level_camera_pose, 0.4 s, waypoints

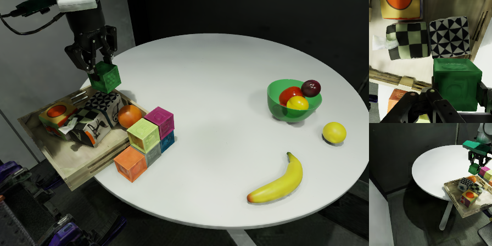R -215 301 512, -1 100 2, 47 -1 88, 49. Camera 492, -2 69 73, 100 3 0
R446575378499600502547499588049

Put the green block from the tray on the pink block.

R471576365500600500557500582009
